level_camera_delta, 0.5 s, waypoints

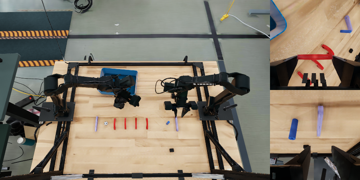R 269 948 247, 0 77 -64, 100 1 1, 32. L -1 929 321, 54 81 -23, 65 -58 -49, 71. Camera 1036, 1 92 40, 100 -1 0

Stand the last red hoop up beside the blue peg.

R500500500500500500501 L583516441550549497459
